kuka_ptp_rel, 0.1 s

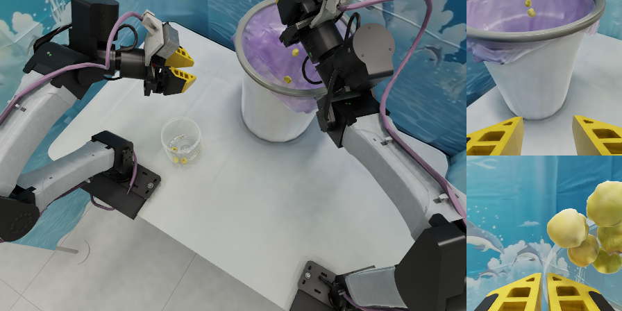R joints 43 92 70 42 -15 5, 335 63 439, 49 81 33, 86 -52 0, 3. L joints 3 39 45 -41 49 28, 206 198 278, 58 -73 -37, -78 -62 -1, 37. Camera -99 -69 758, 35 18 -92, 49 -87 1

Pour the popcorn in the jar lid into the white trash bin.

R: PTP_REL {A1 -0.01, A2 0.64, A3 0.14, A4 1.40, A5 0.10, A6 0.33}
R: GRIP(0.0)
L: GRIP(36.7)
